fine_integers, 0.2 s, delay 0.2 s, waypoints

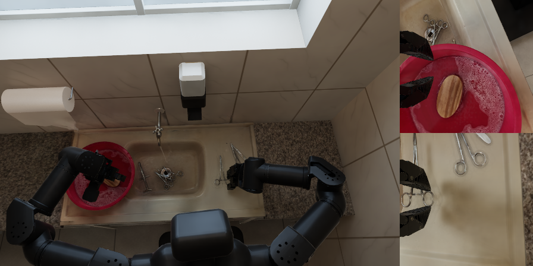R 333 -158 50, 2 20 -98, -100 9 0, 30. L 376 360 145, 7 -3 -100, 41 91 0, 32. Camera 70 -10 1346, 38 -2 -92, -8 -100 -1
33300,-15800,4996,-20120,22086,2052,3011,37601,35993,14547,6383,29968,-186,3242

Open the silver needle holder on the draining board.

31097,-11828,5488,-19842,22148,2048,0,35760,24683,14067,11054,28256,-618,3916
